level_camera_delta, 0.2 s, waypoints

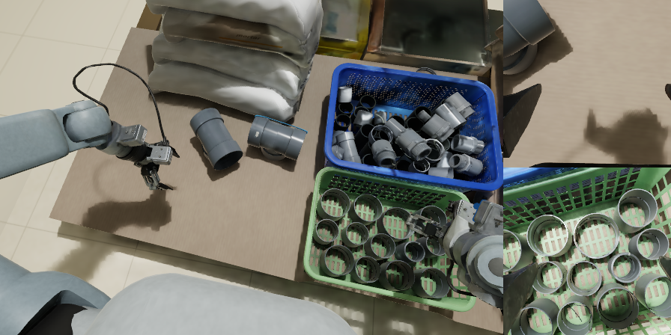R 432 763 146, 16 91 38, 92 1 -40, 101. L -220 849 315, 45 89 -5, -10 -1 -100, 100. Camera 1026, 0 93 37, 100 0 0

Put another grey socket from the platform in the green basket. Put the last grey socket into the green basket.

R483475506499514500501 L500500500500500500501
